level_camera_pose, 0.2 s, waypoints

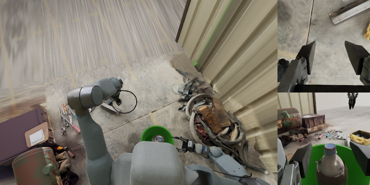R 241 1230 184, -95 9 28, 28 -1 96, 62. L -152 1223 471, -2 100 -1, -62 0 78, 46. Camera 1591, 1 91 42, 100 -1 0
R560808296405509528528499596062 L462806368498600499438500578046

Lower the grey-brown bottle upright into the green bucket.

R561809295405511528528500596062 L462806368498600498439500579046
